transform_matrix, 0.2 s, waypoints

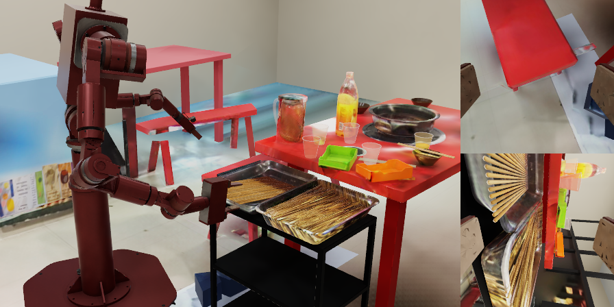R 423 -396 107, 92 37 -16, 15 6 99, 74. L 569 418 64, 67 3 -74, 0 -100 -4, 74. Base. Camera -231 -1886 851, 37 86 -34, 92 -39 0
right matrix: -0.372 0.149 0.916 0.423 0.928 0.059 0.368 -0.396 0.001 0.987 -0.160 0.107; gripper: 0.074
left matrix: 0.744 0.002 0.668 0.569 -0.027 -0.999 0.033 0.418 0.667 -0.042 -0.744 0.064; gripper: 0.074
base: 0.000 0.000 0.000

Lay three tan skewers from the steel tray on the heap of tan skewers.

right matrix: -0.372 0.146 0.917 0.430 0.928 0.056 0.368 -0.395 0.002 0.988 -0.157 0.101
left matrix: 0.745 0.003 0.667 0.569 -0.025 -0.999 0.033 0.418 0.667 -0.042 -0.744 0.064
